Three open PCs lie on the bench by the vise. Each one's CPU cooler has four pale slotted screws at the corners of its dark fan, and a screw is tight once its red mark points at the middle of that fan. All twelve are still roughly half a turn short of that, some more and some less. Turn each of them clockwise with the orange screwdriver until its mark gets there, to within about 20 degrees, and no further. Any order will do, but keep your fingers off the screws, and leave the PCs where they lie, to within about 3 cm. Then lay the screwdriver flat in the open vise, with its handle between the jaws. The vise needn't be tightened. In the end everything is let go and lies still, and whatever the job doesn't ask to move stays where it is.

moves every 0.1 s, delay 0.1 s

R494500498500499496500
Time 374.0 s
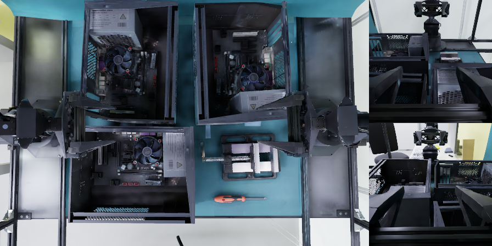C587 R548632256400499498498501600070 L463632254600505501501502400071

R489499495499498492500
R480495490499497487500
R475493485499496483500
R474493478498494481500
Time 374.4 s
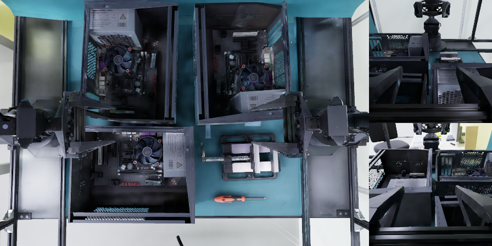C587 R544633255401512497497502600070 L463632254600505501501502400071

R475493476497494480500
R478493474497494480500
R480494472497494480500
R483494470497494480500
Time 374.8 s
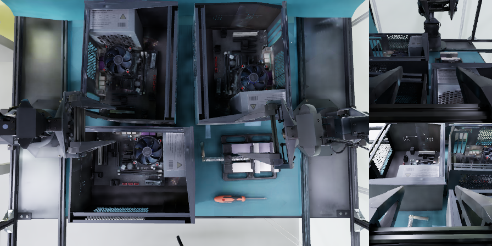C587 R535634247410542489491507599070 L463632254600505501501502400071

R486493469498494481500
R490494468498495481495
R492495466498495480495
R495494465499496480495
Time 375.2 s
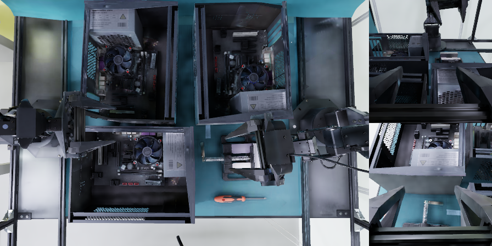C587 R530636237425564483488512599066 L463632254600505501501502400071

R498494465499496481500
R501495463500496481500
R503495464501497481500
R507495463502497481500
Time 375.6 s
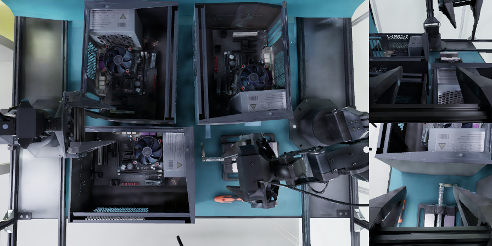C587 R530637225446582481489515598064 L463632254600505501501502400071

R510495462503497481500
R514496462504498481500
R516497462505499481500
R520499462506500482494
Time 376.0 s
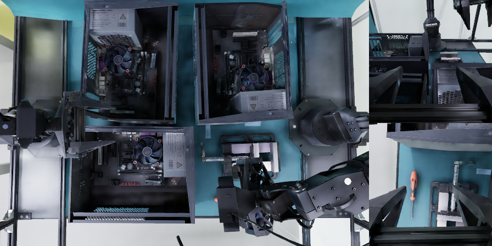C587 R534640213470594485492513599064 L463632254600505501501502400071

R522499463507500482494
R524505466507501484493
R524509469507502486500
R519506476506502491500
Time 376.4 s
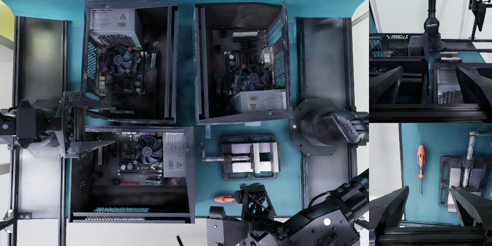C587 R541645201494600496497504600055 L463632254600505501501502400071

R512513485503502496500
R507521492501502499500
R506530495500502500500
R505520497
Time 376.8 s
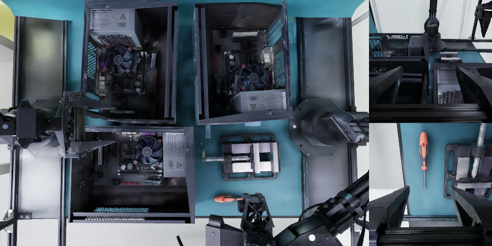C587 R543654197500600499500501600055 L463632254600505501501502400071

R505519497
R504521498
R504522497
R504519497
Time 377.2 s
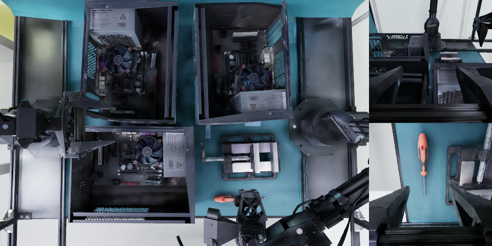C587 R544664197500600500501500600055 L463632254600505501501502400071

R503513497
R503509498
R503506498
R503504498
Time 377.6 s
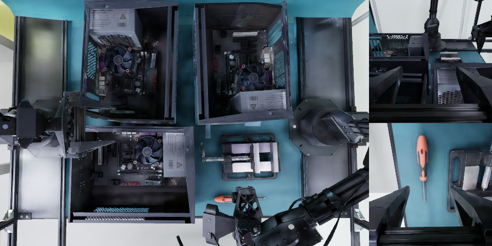C587 R544670197500600500501500600055 L463632254600505501501502400071

R502503498
R502502498
R502502498
R502501498
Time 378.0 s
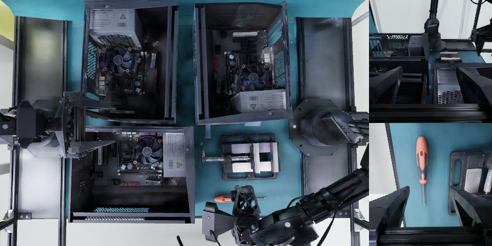C587 R544673197500600500501500600055 L463632254600505501501502400071

R502498497
R502496498
R502494498
R503494498
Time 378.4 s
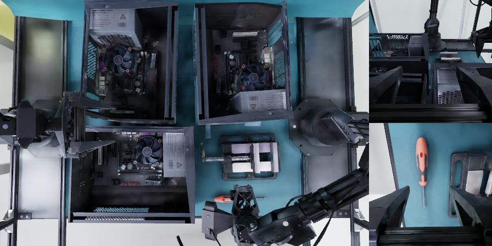C587 R544675197500600500501500600055 L463632254600505501501502400071

R502493498
R502493498
R502493498
R502493498
R501493499
R500495500
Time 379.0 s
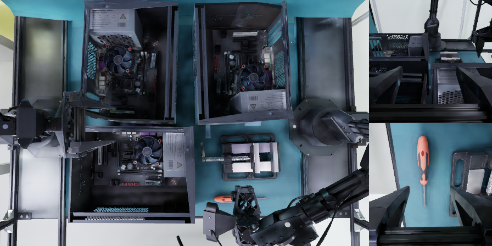C587 R545674197499600499500501600055 L463632254600505501501502400071

R500498500
hold
hold
R503506499
R506514498
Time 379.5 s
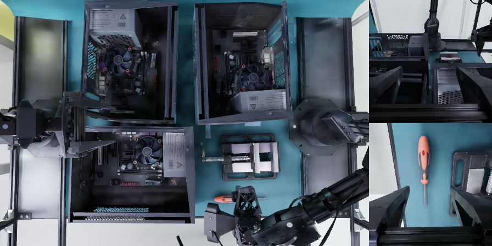C587 R545674197499600499500501600055 L463632254600505501501502400071

R510525495500500500495
R512531493500500500495
R510527495
R509527496
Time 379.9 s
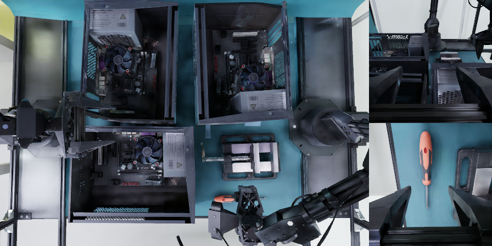C587 R548680195498600498501502600050 L463632254600505501501502400071

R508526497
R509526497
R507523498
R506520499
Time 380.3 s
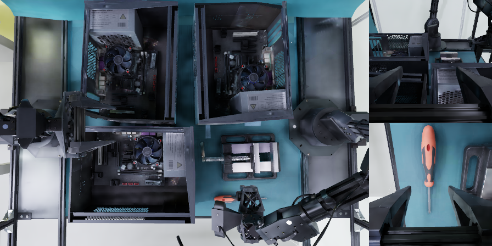C587 R551686194498600498501502600050 L463632254600505501501502400071

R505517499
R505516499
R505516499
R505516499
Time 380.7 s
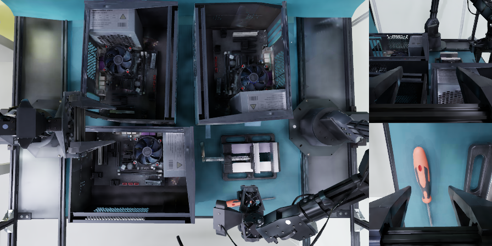C587 R552690193497600498501502600050 L463632254600505501501502400071

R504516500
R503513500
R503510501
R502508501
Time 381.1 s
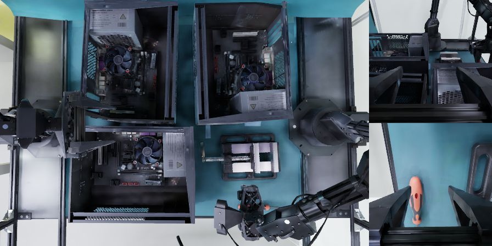C587 R553692193497600498501502600050 L463632254600505501501502400071

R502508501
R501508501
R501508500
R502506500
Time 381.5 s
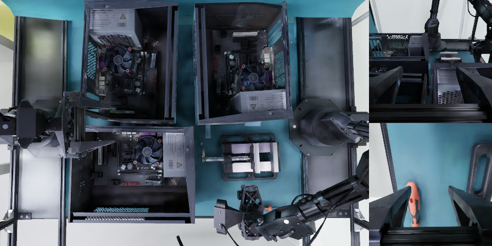C587 R553693193498600498501502600050 L463632254600505501501502400071

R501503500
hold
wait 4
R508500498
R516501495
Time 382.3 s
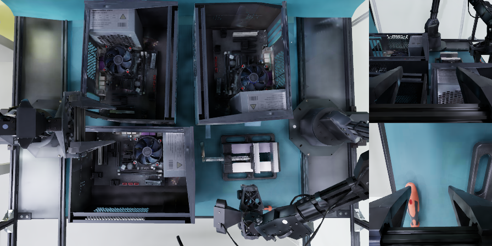C587 R554694193499600499501501600050 L463632254600505501501502400071

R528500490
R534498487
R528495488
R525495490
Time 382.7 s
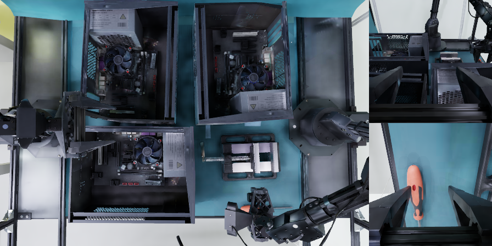C587 R563696190500600500501500600050 L463632254600505501501502400071

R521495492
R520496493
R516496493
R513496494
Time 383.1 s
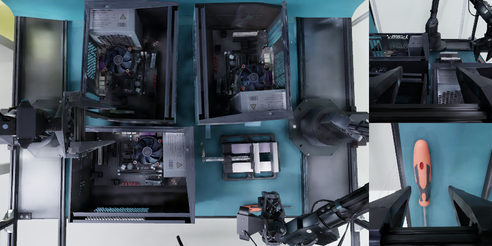C587 R571696187500600500501500600050 L463632254600505501501502400071

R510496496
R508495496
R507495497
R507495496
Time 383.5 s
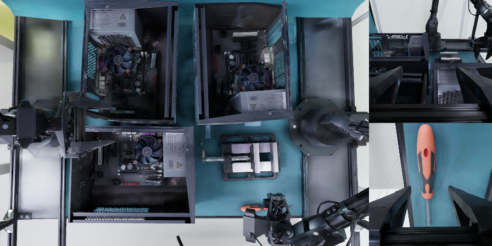C587 R576696186500600500501500600050 L463632254600505501501502400071

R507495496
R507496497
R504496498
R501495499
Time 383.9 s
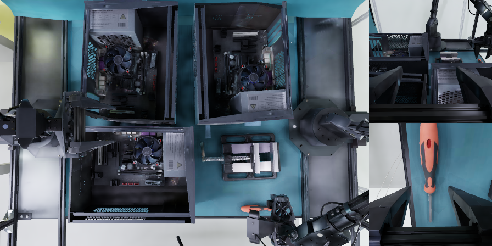C587 R578696185500600500500500600050 L463632254600505501501502400071

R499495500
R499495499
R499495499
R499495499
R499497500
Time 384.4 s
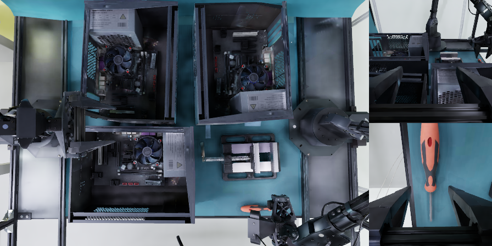C587 R578696185499600500500500600050 L463632254600505501501502400071

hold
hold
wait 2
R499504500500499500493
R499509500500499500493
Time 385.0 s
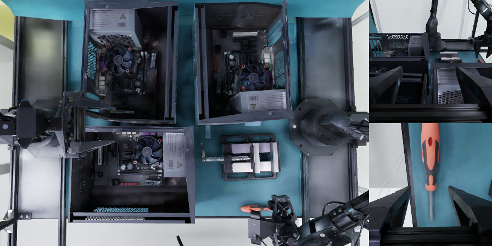C587 R578695185499600499501501600047 L463632254600505501501502400071

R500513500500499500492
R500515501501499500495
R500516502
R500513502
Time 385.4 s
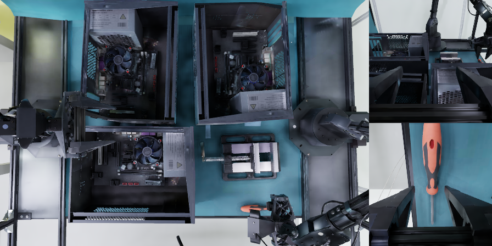C587 R578698184498600498500502600040 L463632254600505501501502400071

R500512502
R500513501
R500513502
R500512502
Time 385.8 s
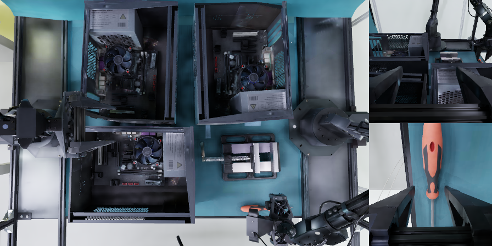C587 R578700184498600498500502600040 L463632254600505501501502400071

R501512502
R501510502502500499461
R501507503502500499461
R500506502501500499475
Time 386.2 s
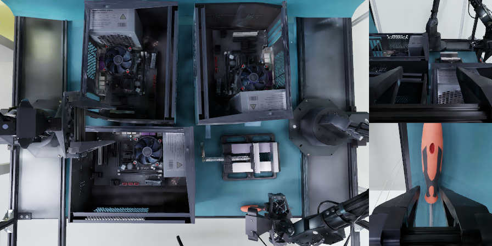C587 R578702184498600498500502600019 L463632254600505501501502400071

R500506502501500499483
R501506502501499499483
R501506502501499499483
R501505502
R501505502
R501505502
R500504501
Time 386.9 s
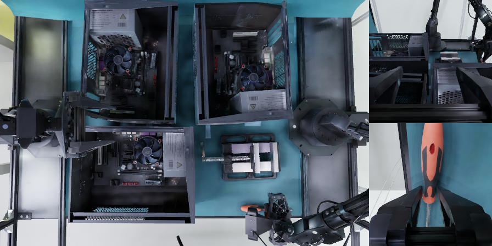C587 R578702184498600498500502600019 L463632254600505501501502400071

R500504501
R500504501
R500504501
R500504501
R500492501
R500481501
R500468501
R497455496
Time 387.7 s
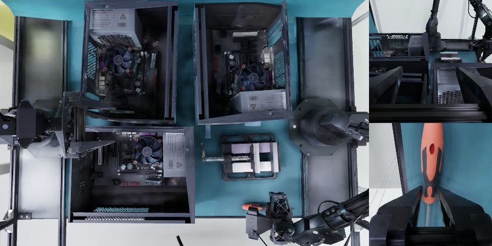C587 R579699186501600501500499600019 L463632254600505501501502400071

R496450494
R496450495
R496450495
R496450495
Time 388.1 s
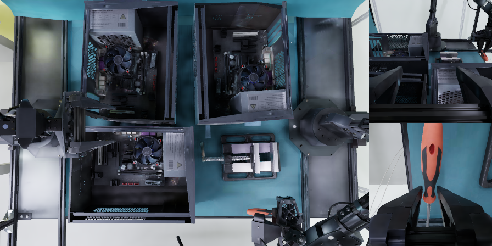C587 R579684186501600501500499600019 L463632254600505501501502400071

R496449495
R496449495
R497450496
R493451495498500502490
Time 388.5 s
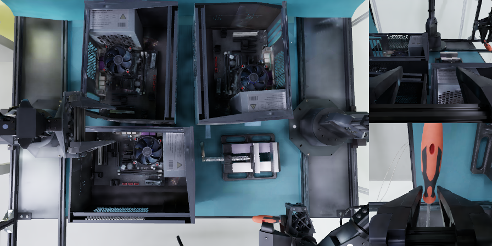C587 R579669185501600501500499600019 L463632254600505501501502400071

R489451493497500503490
R486450492496500503490
R488464495497500503490
R483467499495500504490
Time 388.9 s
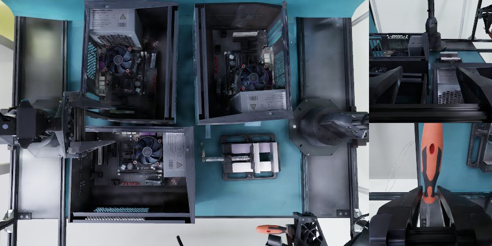C587 R576656184500600500500500600019 L463632254600505501501502400071

R477464502494500505490
R471459504493500505490
R478468503494501504490
R476473506494501505490
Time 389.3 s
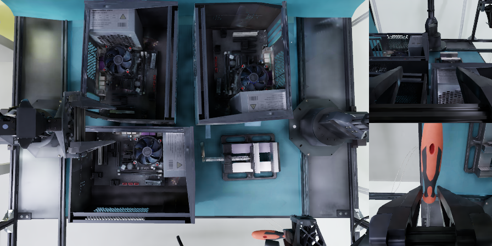C587 R570648185497600496499504600019 L463632254600505501501502400071

R471473509493500507490
R465470513492500508490
R473476509494501507490
R473479511494501508490
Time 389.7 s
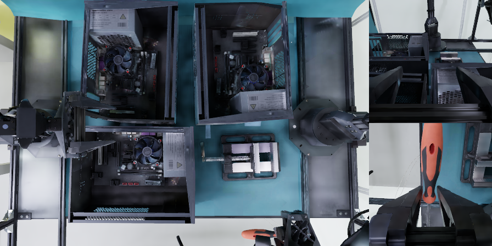C587 R561643189492599491499509600019 L463632254600505501501502400071

R470479513494500509490
R463476518493501511490
R472480514494501509490
R473481515495501509490 L505496500500500502500
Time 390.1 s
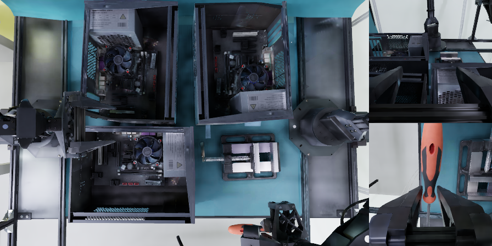C587 R550639195484598486499514599019 L463632254600505501501502400071

R471481517495500510490 L510492500500500505500
R465481523495501512490 L514486501500500506500
R474482517495501510490 L511486500500500503500
R475484519497501510490 L515482501500500506500
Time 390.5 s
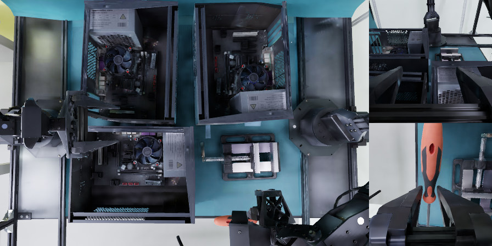C587 R541636202475595483498517598018 L466631254599512501501502400071

R474485521497500511490 L521477501500500509500
R469486528498501512490 L525474501500500511500
R477488522498502509490 L517480500500500507500
R479489523499501509490 L516480500500501508500
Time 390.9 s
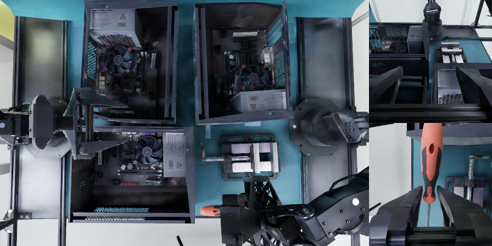C587 R532634209465592482498519598018 L473626255597525502501501400071

R478489526500500510490 L518477500500501509500
R474489532500501512490 L520474500499500511500
R481490524499502509490 L514480502499499507500
R483490525500502509490 L512480502500499507500
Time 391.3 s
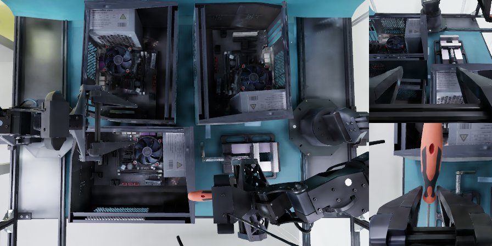C587 R526633217458589482496518598018 L479622254593537501500501400071

R482490528501501511490 L514479500501500509500
R478489535502501512490 L516475500500500511500
R483490527501502509490 L511480500500501507500
R485490528502502509490 L509480500500501506500
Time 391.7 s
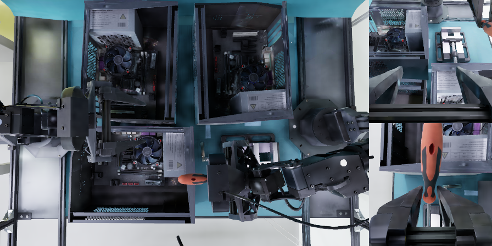C587 R519632228448584485497515599018 L485618255586550500500501400071

R485491530503501511490 L509479499500500508500
R482490538503502512490 L511477500500500510500
R487491529502502509490 L507481500500500506500
R489491529503502509490 L505482500500500507500
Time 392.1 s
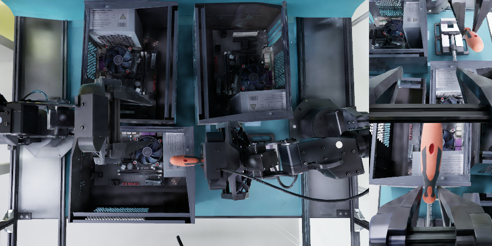C587 R514632239440580490497511599018 L489615254579561500500500400071

R490491532504502510490 L506480499500501508500
R488491539505503511490 L506479499500501510500
R491491530504503509490 L504482499500500506500
R493492526504502508490 L507489499501500504500
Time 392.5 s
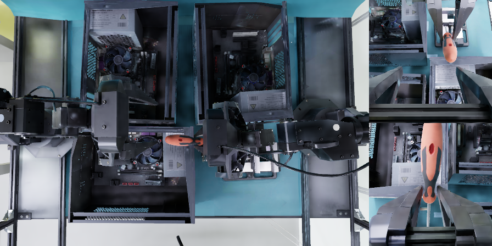C587 R511632250433575496499505600018 L491612254571571499499500400071

R494492523504501508490 L510495499501501502500
R495492519503501507490 L508495498500501501500
R497491513501502505490 L508497498
R498491504500501503490 L509497499
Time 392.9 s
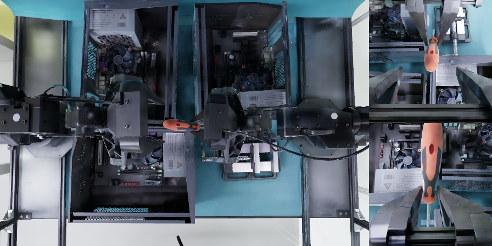C587 R510632256430571499500501600018 L495615255567574499499500400071

R499491501 L509497499501500497500
R499491501 L507496499501500497500
R499491501 L506495498501501497500
R499491500 L505495498500501497500
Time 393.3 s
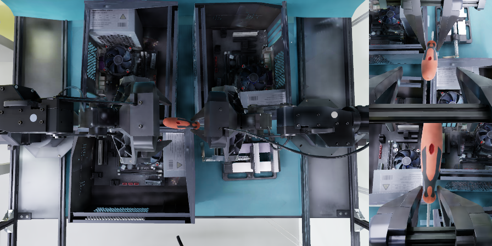C587 R510632256430571499500501600018 L498617255567575500500500400071

R499493500 L504495497500501497500
R498493500 L504496498500501497500
R498494500 L504496498500501497500
R498495500 L501495498
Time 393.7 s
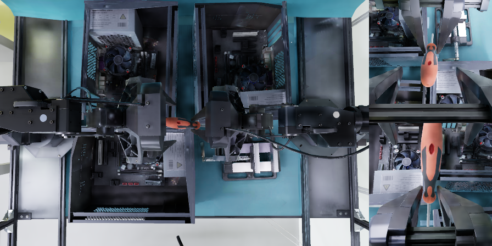C587 R510631256429571499500501600018 L501619255567574500500500400071

R499497500 L499494499
L498493499
L498493499
L497493498
